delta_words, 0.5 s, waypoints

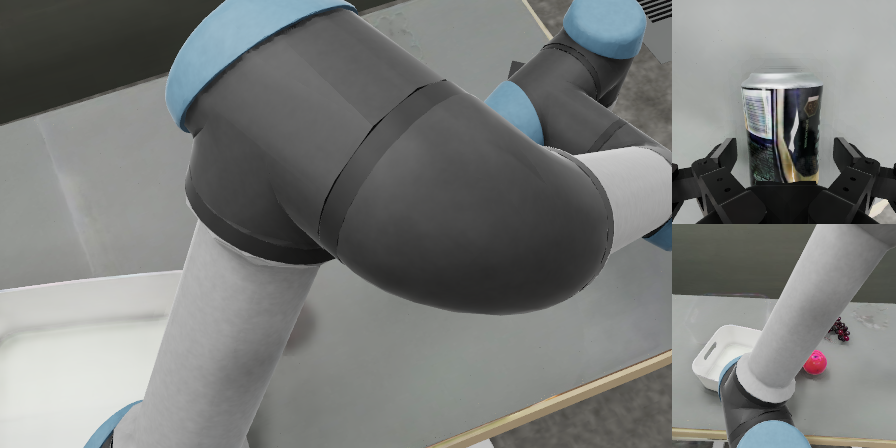R 260 917 599, 1 100 1, 28 -1 96, 85. Camera 960, 0 86 51, 100 0 0

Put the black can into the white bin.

R left 5 down 16 tipaway 0 close 40
